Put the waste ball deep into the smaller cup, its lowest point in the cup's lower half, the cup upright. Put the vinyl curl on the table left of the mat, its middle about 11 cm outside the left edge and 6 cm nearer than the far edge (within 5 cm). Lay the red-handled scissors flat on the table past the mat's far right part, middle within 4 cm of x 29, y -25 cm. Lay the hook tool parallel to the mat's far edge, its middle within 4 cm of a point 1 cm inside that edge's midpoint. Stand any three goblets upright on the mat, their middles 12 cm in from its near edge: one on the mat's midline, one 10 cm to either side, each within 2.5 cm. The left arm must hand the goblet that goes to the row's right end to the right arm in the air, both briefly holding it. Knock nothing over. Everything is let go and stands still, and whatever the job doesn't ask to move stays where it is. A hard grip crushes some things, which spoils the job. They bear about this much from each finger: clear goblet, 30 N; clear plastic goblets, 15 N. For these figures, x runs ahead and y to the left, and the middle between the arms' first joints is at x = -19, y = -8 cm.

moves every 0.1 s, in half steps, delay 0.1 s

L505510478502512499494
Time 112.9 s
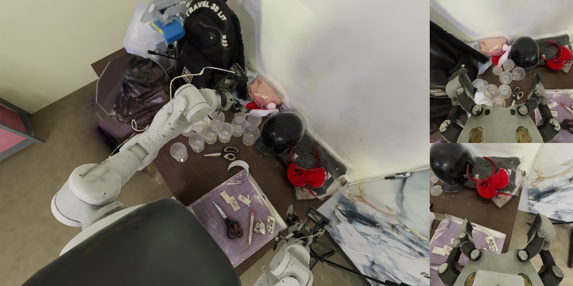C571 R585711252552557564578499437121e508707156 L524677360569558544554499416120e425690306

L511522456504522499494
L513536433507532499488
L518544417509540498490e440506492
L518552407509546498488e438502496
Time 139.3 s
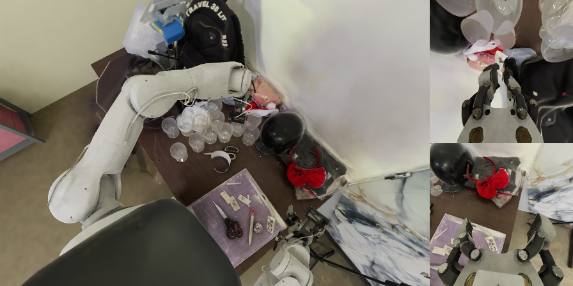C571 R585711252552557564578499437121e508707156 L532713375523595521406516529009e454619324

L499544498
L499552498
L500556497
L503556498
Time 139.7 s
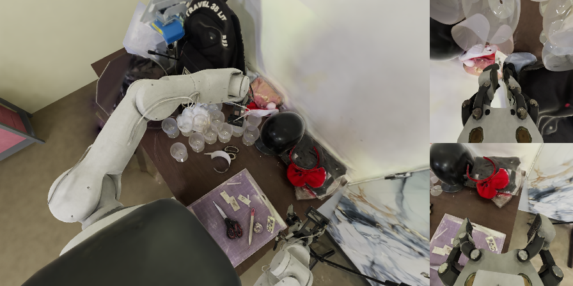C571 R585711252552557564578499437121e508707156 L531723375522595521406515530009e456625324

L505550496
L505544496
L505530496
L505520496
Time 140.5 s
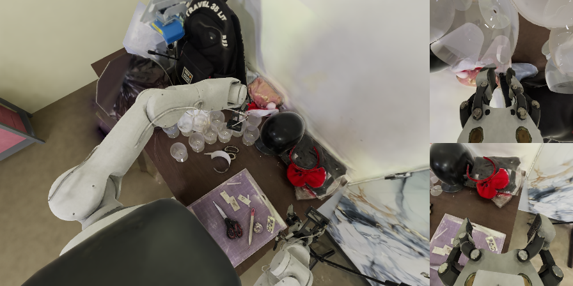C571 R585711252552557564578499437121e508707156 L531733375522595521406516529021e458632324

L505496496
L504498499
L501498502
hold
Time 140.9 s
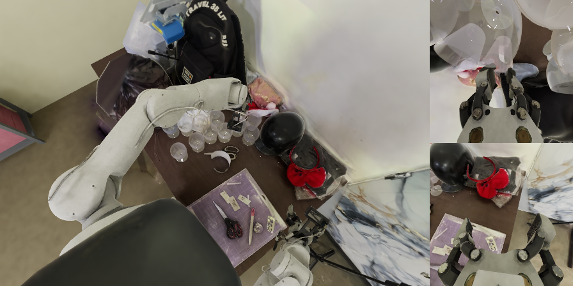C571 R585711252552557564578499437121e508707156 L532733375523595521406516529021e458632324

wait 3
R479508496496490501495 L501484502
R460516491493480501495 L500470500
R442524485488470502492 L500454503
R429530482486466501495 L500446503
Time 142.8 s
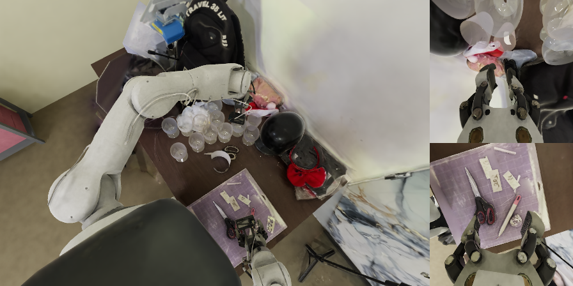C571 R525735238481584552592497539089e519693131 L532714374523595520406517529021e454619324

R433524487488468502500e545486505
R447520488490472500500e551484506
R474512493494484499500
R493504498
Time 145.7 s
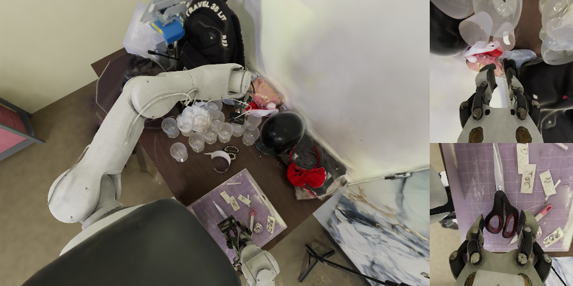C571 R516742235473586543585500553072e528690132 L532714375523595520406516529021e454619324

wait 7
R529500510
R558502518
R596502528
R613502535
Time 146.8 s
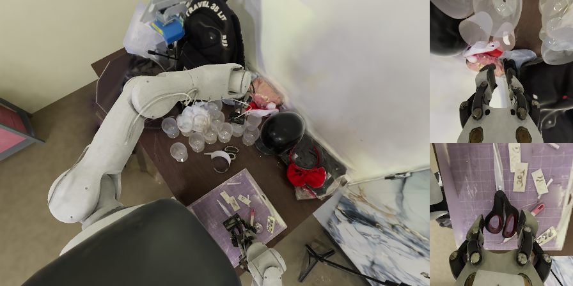C571 R526742238472586543584501554072e533689136 L532714375523595520406516529021e454619324

R628502541e564488548
R631502542e570480552
R632502538
R631502539
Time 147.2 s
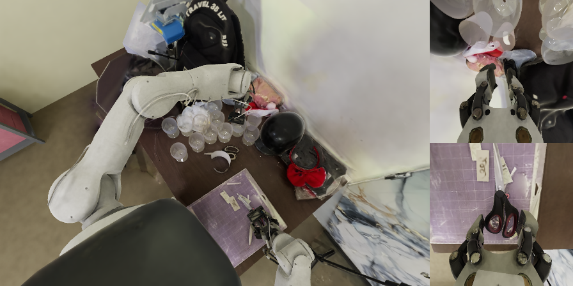C571 R551743246473586543584500554072e544687146 L532714375523595520406516529021e454619324

R626502543
R626500543e565460568
R608510536e582426555
R601520521
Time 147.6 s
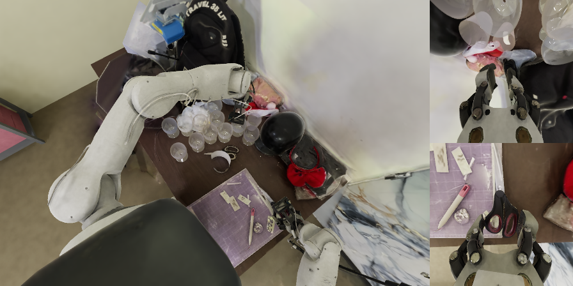C571 R576744255472585544585500553072e555681159 L532714375523595520406516529021e454619324

R569532509
R541536506496498498490e530460538
R514536504e518474526
R512530498
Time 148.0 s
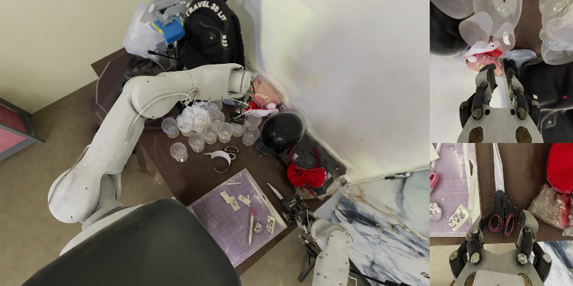C571 R583750256472586543584500554072e562673165 L532714375523595520406516529021e454619324

R502516499500500500515
R497506500500500500515
R497504500500500500512
hold
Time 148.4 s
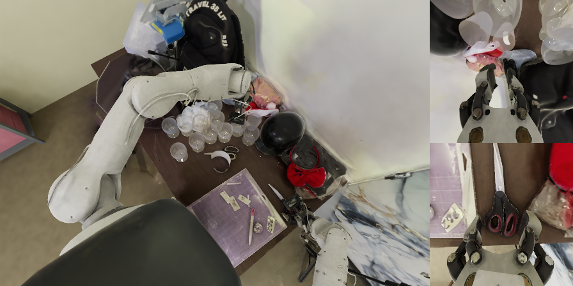C571 R584752256473586543584500554085e563673166 L532714375523595520406516529021e454619324

R500504497
hold
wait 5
R494484499500504500500
R487470500500506500500
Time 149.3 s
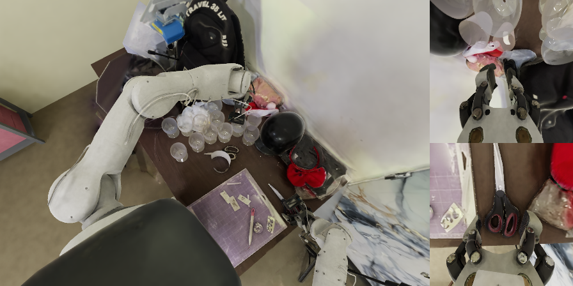C571 R583751256473586543585500553085e563672164 L532714375523595520406516529021e454619324

R466462496500514500484
R447462494500522500484
R419470488500530500476e493478431
R403478485500536500484e489482432
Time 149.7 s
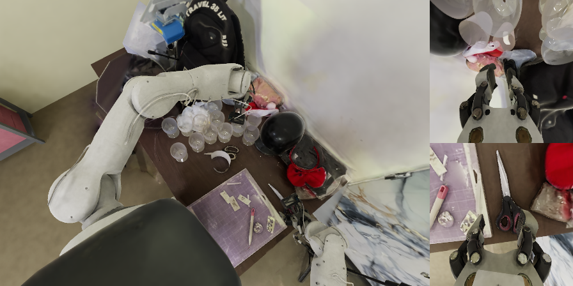C571 R575743256483586548593499536064e562670155 L532714375523595520406516529021e454619324

R390484481500536503478
R388484482500538503485
R391484482500538503478
R392482484500536503485
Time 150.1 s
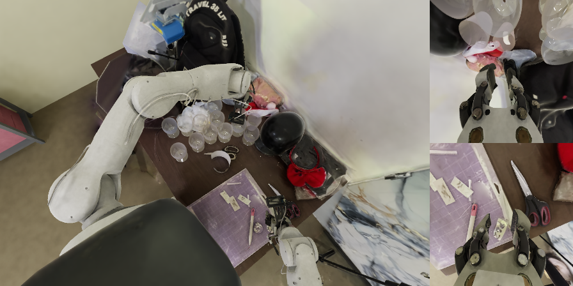C571 R555740253498586551600499505038e559669146 L532714375523595520406516529021e454619324

R409486486500528503491
R423490490500522503500
R455496495500510500500
R476500499
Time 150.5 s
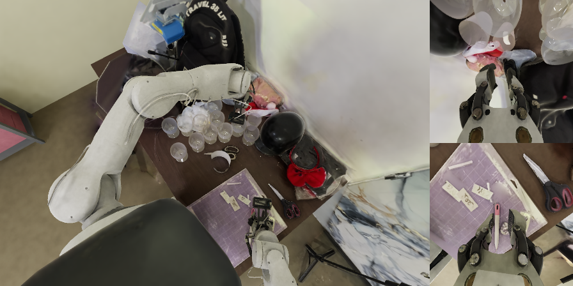C571 R541738251506586551599499488029e557671144 L532714375523595520406516529021e454619324

hold
hold
hold
R494514499
R494526499
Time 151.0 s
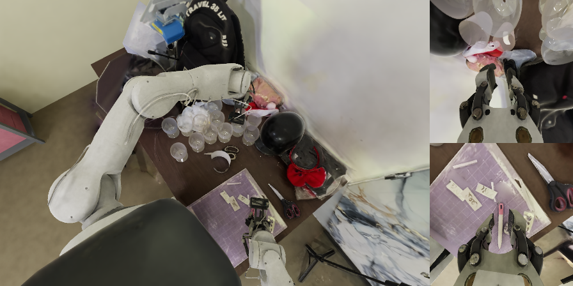C571 R541739251507586551599499489029e557672145 L532714375523595520406516529021e454619324

R493540498
R493548498498498501500
R493546498
R496542498
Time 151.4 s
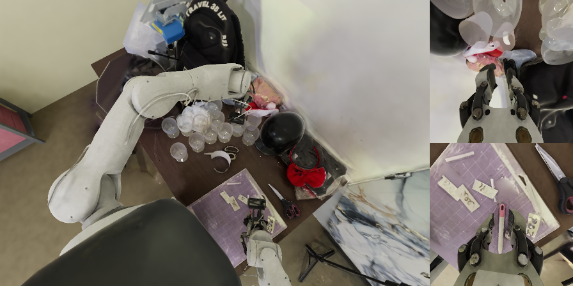C571 R540748251506586551599499489029e555674145 L532714375523595520406516529021e454619324

R497530500
R496522498
R498510501501500502471
R497506500501500502471
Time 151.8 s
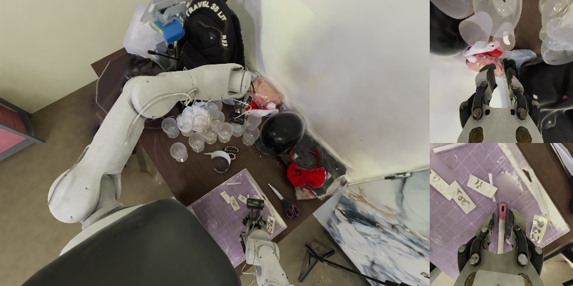C571 R540751251506586551599500489014e555676146 L532714375523595520406516529021e454619324

R499502498500500500484
R502502499498500501489
R502502499498500501489
R502502499498500501489
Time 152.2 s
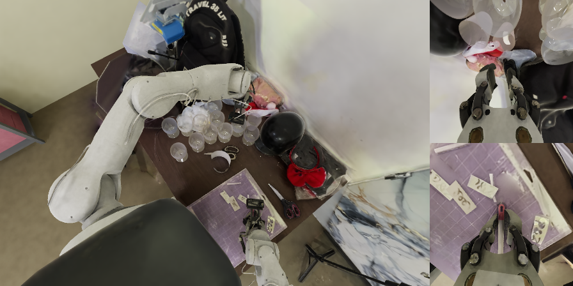C571 R540751251505586551599500490012e555676146 L532714375523595520406516529021e454619324

R502490499
R500478500
R500460503
R501452504
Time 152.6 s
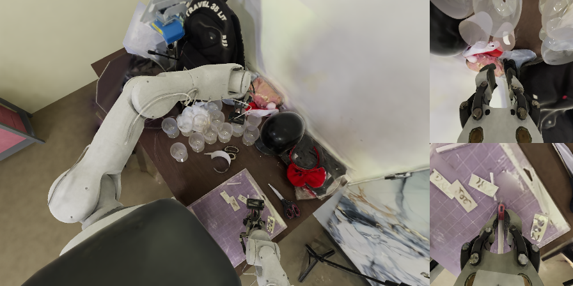C571 R539747250505587550599501489012e555674145 L532714375523595520406516529021e454619324

R504456505
R504462505
R502476503
R501488504
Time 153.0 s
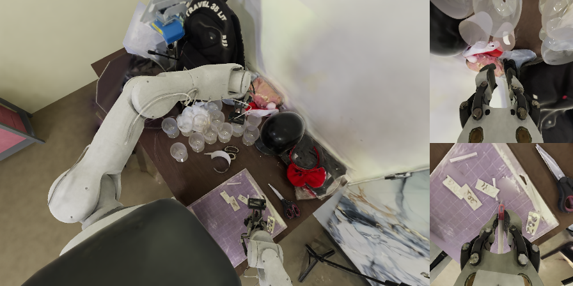C571 R540742251505586550599501490012e556673145 L532714375523595520406516529021e454619324

R500496503
R500496503
R500496503
R500496503
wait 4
R504500517502490499490 L492500493496490495506
R507502535502478499490 L486502488491480489506
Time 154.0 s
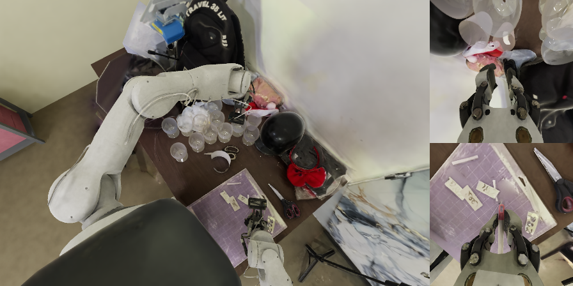C571 R539741252503586551600500493012e557673147 L531715374523595521405517526023e452619325

R516504552499470498490 L478500479486472486508
R519504562499464498490 L474498474483466482505
R522502572502460499490 L475496472484464480508
R523502574500458500490 L473498470483462478506
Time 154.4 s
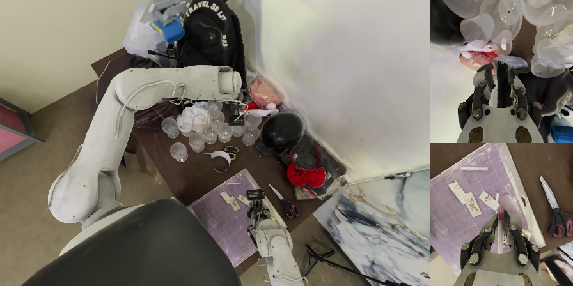C571 R542742263489586550598500521012e559675157 L525715371530594518405530500032e441618330

R525502572500458500490 L472498468481462479508
R525504572500460497490 L471498470481462479506
R521514562500468497490 L471500470481462479508
R516522552500472500490 L471500470481462479506
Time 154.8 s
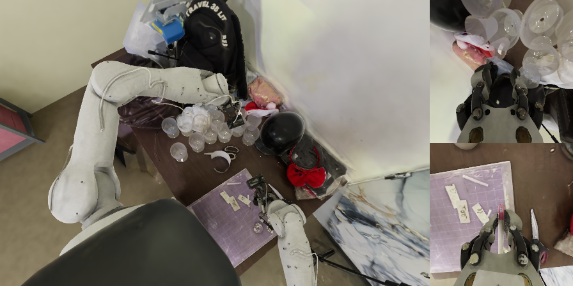C571 R545743277475586545587500548012e561676171 L519715366538591516414541469042e427620333

R512534531498482501490 L472500471483462478508
R509540518499492498490e485518530 L470500472484462480505
R504538505e486520514 L469500471482464481508
R497530500 L471498470481462479506
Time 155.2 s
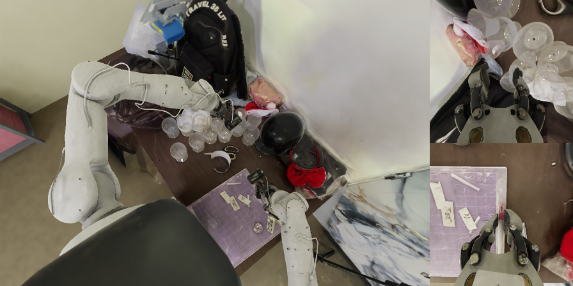C571 R547749282472586542583499556012e560677179 L512716361546587517434547442050e414623334

R499518498498502501515 L470500472483462478508
R499508498500500500515 L469500471484462480506
R497504500500500500512 L468500472482462481508
R498504497 L470500472482462481506
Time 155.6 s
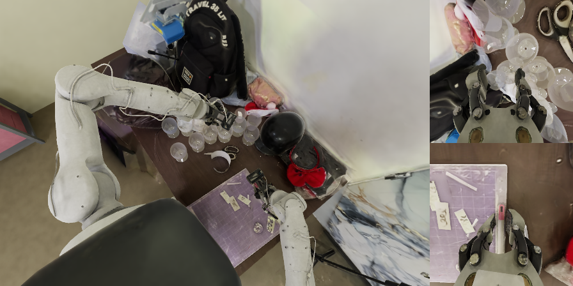C571 R547751282472586543583500556025e559679180 L505716356553582521461546420060e402626332

R499504496 L469500474482462481508
R499504498 L469500471482462481506e448526483
L468500472482460481508e451524483
L468502472481460479506
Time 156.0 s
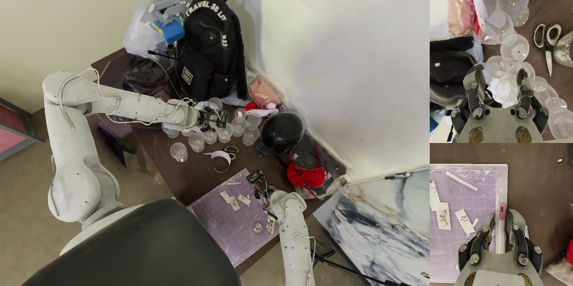C571 R547751282472586542583500556025e559679180 L498716352557577528493539408069e392630330

L468502472484462480508
L469500474484462480506
L468502472482462481508
L467502475482462481506
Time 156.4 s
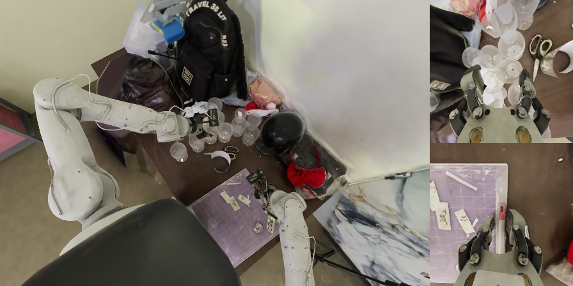C571 R547751282472586542583500556025e559679180 L491717347559572536525526407079e385632326

L468502472482462481508
L466502473482462481505
L469502474485464481508
L468500477485464481506
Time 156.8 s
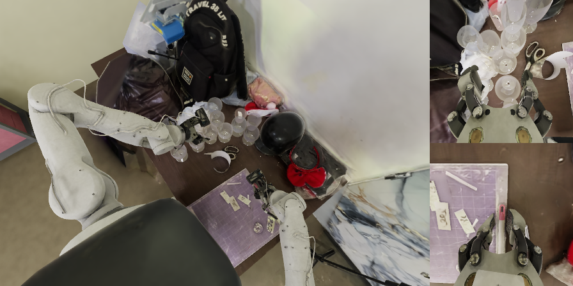C571 R547751282472586542583500556025e559679180 L484718342558569544553509416087e381633324

L473502478486470486500
L478500485488476489500
L491498492495488494500
hold
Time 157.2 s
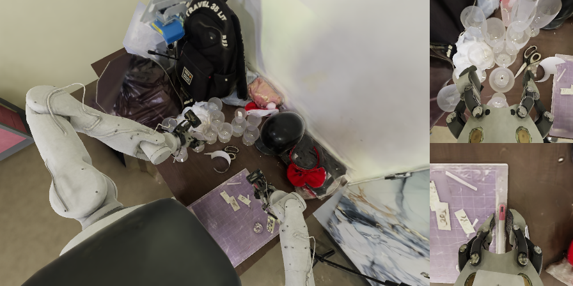C571 R547751282472586542583500556025e559679180 L479719338556568548567498425091e379634323

L501496502
L501496502
L502496503
hold
hold
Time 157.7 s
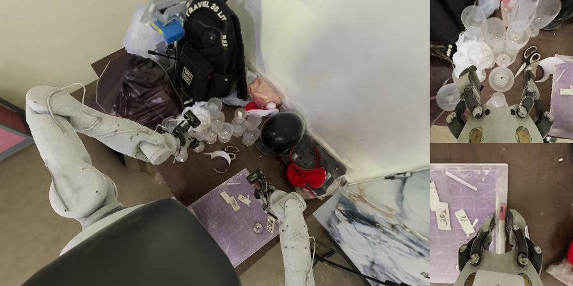C571 R547751282472586542583500556025e559679180 L480718338556568548567498425091e379634323

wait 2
R500488500 L501514502
R500474500 L502528503
R501464502 L502542499
R505462503 L499552496
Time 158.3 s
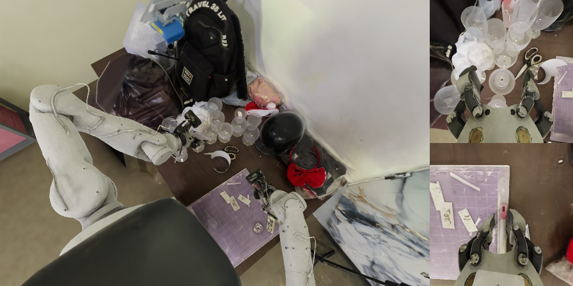C571 R546747281471586542583500556025e559678179 L481723340556566549567498426091e383636325

R504476502 L496554495
R504488502 L493550495
R503496500 L493538495
R503496500 L495528494
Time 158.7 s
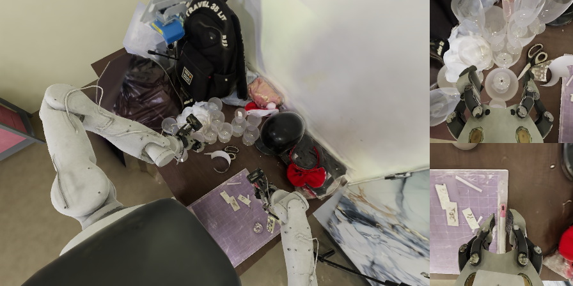C571 R546745281472586542583500556025e560677179 L481730340556567549567498426091e386638327

R503496500 L496516495498500501495
R503498500 L496510495498500501495
L496506495498500501494
L499504496498500501494
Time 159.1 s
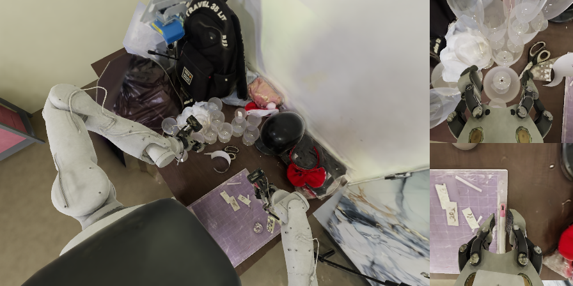C571 R547745281472586542583500556025e560677179 L481731339556567549567498426086e387639327

L499504496498500501494
L498504497500500500494
L498502497500500500494
L498504497498500501494
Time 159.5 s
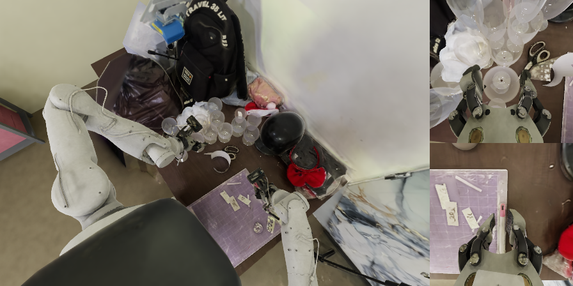C571 R547745281472586542583500556025e560677179 L481731339556567549567498426078e387639327

L499502498498500501494
L499502498500500500494
L499502498500500500495
L499502498500500500507
